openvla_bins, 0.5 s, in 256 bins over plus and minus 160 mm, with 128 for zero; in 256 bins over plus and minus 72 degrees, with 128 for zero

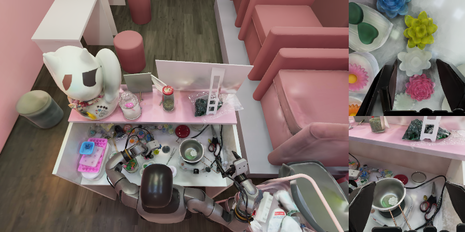R 226 181 828, -37 -63 68, 93 -32 21, 82. L -146 237 1159, 26 38 88, 46 76 -47, 43. Camera 1135, 1 -51 -86

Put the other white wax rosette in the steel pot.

128 128 128 128 128 128 255 128 127 128 129 128 128 0
